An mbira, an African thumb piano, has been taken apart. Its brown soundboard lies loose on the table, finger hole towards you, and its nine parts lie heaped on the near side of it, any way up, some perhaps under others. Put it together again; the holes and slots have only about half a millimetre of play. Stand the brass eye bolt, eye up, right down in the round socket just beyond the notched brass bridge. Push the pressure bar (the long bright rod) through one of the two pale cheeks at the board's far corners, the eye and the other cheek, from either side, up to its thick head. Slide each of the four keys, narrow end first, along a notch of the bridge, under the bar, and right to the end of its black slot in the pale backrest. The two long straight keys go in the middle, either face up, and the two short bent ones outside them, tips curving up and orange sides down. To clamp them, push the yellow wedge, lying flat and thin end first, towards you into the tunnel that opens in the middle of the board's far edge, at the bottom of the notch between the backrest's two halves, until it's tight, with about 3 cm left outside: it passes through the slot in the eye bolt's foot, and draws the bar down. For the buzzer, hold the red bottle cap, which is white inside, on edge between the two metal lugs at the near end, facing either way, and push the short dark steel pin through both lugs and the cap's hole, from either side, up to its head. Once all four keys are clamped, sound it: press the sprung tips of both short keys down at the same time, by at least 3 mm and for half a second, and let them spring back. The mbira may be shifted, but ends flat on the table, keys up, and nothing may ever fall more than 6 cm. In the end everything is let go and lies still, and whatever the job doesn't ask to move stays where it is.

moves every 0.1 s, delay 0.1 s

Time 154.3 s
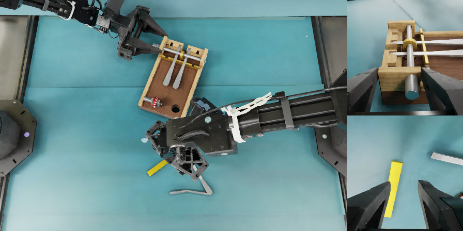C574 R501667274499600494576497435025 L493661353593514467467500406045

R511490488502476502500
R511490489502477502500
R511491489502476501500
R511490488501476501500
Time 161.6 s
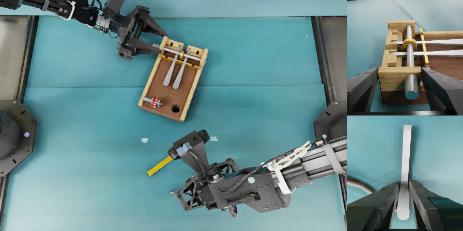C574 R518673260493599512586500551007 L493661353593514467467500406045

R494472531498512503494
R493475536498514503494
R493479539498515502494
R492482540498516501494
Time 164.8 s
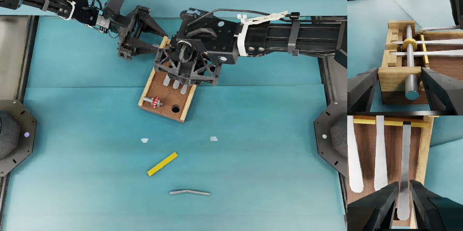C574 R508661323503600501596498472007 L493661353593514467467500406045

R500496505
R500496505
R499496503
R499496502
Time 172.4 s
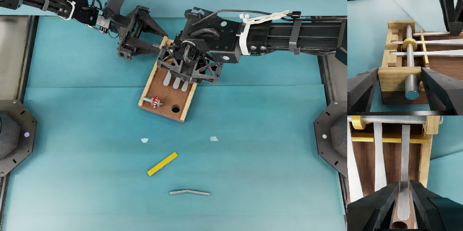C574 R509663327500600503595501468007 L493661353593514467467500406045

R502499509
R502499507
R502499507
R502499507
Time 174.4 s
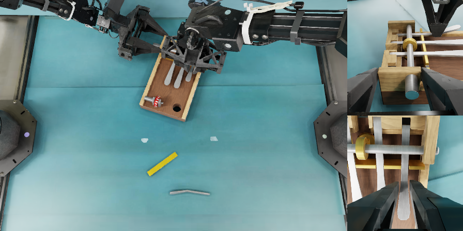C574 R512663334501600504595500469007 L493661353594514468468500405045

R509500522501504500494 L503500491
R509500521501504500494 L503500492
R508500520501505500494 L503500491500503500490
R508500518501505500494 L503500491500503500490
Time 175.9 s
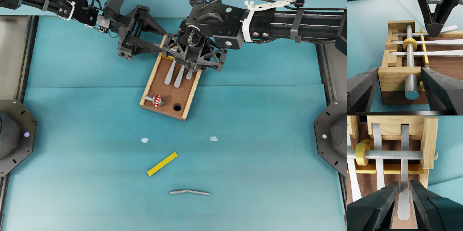C574 R512663336501600505595501468007 L493661354594514469468500405045

R502500503 L500500498
R502500502 L500500498
R502500502
R501500501
R500500500 L501500498
hold
L501500498
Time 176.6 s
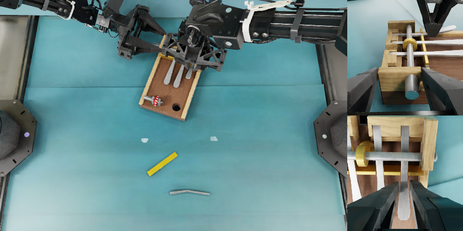C574 R512663336501600505595501468007 L493661354594514468468500405045

R499500500500500500514 L500499500500500500521
R499500500500499500512 L499498502500499500521
R498495498500499500508 L496489503500499500518
R496490492 L492480505
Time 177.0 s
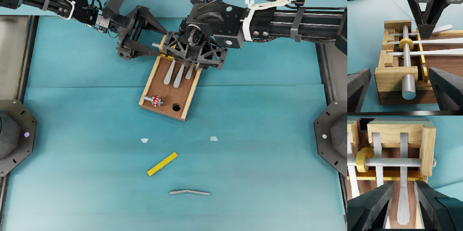C574 R513663337501600506595501467018 L493661352593514466465500406064

R498482489500499502500 L489471503501496499500
R501475489500499504500 L488466502502495498500
R505479491503495507500 L490471491502490503500
R510489494505490509500 L493478481502486508500
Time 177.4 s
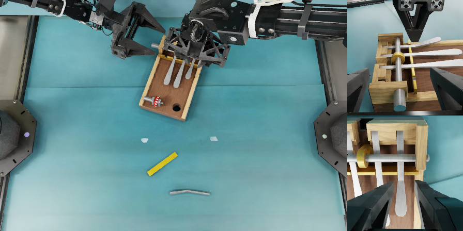C574 R514659337500600507595503467018 L490654349593515466466501406065

R508495496507487510500 L499488472502484512500
R504496496507486510500 L504495465503485514500
R502497496506488508500 L503500471502488512500
R501497496506489507540 L502502473503489512460
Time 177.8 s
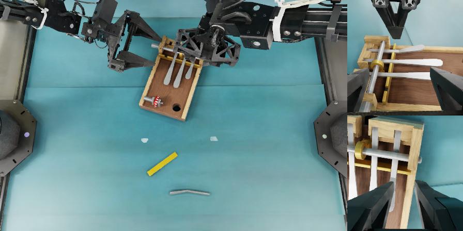C574 R516658337488598514597515482018 L490650338594529479478501402065

R502498496506489507540 L502504473503489512460
R502498496507489508528 L503504468504489512461
R501498495504492506509 L502503478502492509480
R501499495504492505500 L501504479502493509492
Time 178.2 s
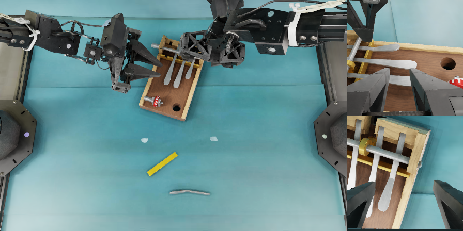C574 R517657338477595520597524496060 L492651323590543489485505401014

R502499496505490506500 L500505478502492510500
R502499496507489507500 L502505468502492512500
R500498495505492505500 L501504475502494509500
R501499496505492505500 L500505476501495509500
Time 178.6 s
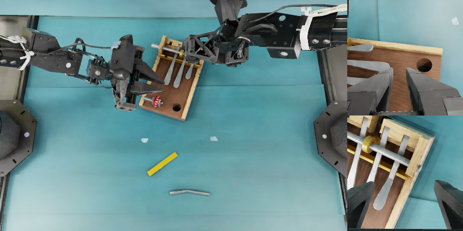C574 R518657338470592524595529506060 L493652314585552494489507401013

R502499496506490505500 L500506476501494510500
R502499496507489506500 L502506468502494512500
R502499496505492505500 L502504475501495509500
R501499496505492505500 L503502476500495508500
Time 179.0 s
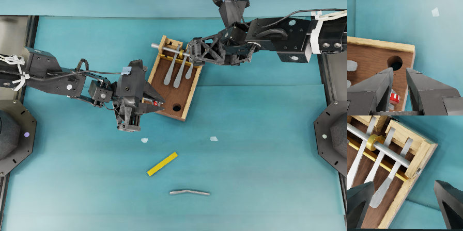C574 R519657339461588527592534520060 L494654301578563498490510401013

R502500496506491505500 L505501475500494509500
R502500496507490506500 L506502467501494511500
R501500496505493505500 L505501475500496509500
R502501495506493505500 L504503476500495510500
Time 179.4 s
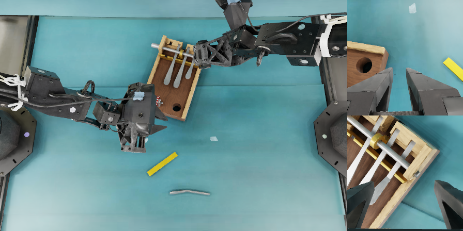C574 R520656339454584530588537530060 L495655291572570501491510401013

R502500495507491505500 L504506474499493512500
R502500496508490505500 L504507465499493514500
R502501496506493504500 L503505473499495511500
R502501497506493505500 L503505474498494512500
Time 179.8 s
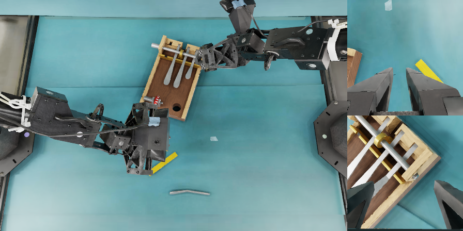C574 R521656340446578533582539542060 L496656279561579504493510401013

R502501496508491505500 L504506472497493514500
R503500497508491506500 L504506466497493515500
R503500497510490507500 L504507461497493517500
R504501497511489507500 L504506460496492518500
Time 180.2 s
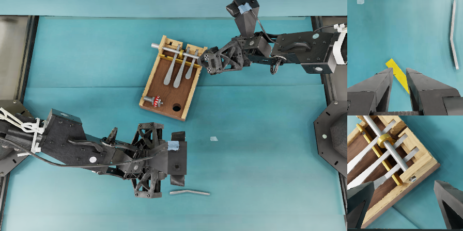C574 R522656340438570535574538555060 L498657267547588506498507400013

R504501496509490506500 L503505469496493516500
R504500496511489506500 L501507473496492517500
R505501497513488507500 L502508474495491519500
R506502498516488508500 L501510481495491520500
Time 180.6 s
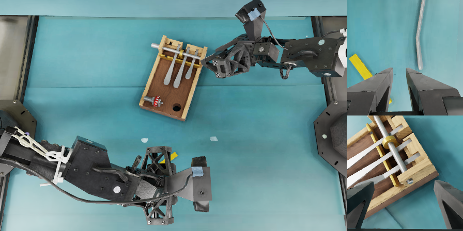C574 R523655341429561536565535568060 L499659258531595505504504400013

R507503498516489508500 L499510487495492518500
R507505497516489508500 L499512494496494511500
R507505498516490509500 L499513499498496506500
R508506498516491509500 L500507502499497503500
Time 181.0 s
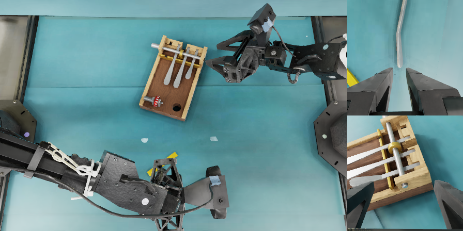C574 R525654341418545536550524583060 L499664252515599503509502400013

R508507498516492509500 L501501502499497501500
R506509498516492509500 L501499503498497501500
R505512498516493510500 L501498503499497501500
R502514497513494508500 L500499504499497501500
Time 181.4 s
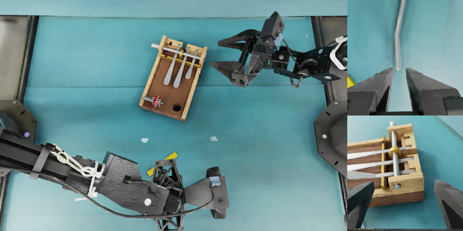C574 R527655343410527535538510592060 L499666252514599503510501400013

R501514497508496506500 L500498503
R498512497506497505500 L501498503
R497510498505498504500 L500498503
R495506500503499503500 L501499503
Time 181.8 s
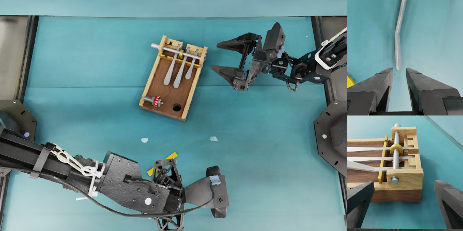C574 R527659343406515532532501595060 L499666252513599502511501401013

R493504500 L501498501
R493503500
R495503499
R497503497
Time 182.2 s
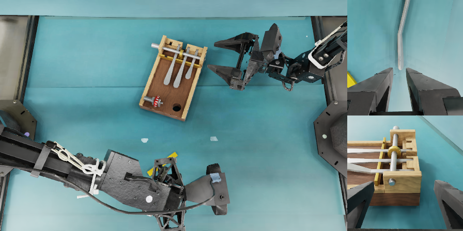C574 R525660344406514532532501595060 L499665253513599502512501401013

R498503496
R498503495
R498503495
R498502496
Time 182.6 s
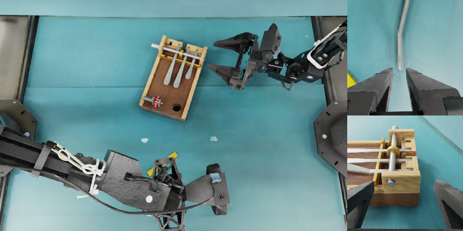C574 R525660344406514532533501594060 L499665253513599502512501401013

R499501497
hold
hold
hold
